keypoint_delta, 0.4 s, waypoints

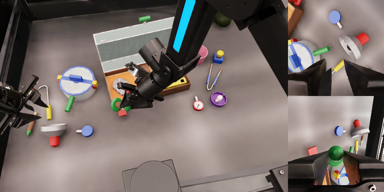R -55 572 278, -67 72 -18, -71 -69 -12, 22. L -302 564 256, 29 94 17, -51 30 -80, 31. Camera 713, 0 88 48, 100 0 0

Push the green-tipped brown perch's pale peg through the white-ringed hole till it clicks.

R500500500484485497516515502 L436586478423502522451512515
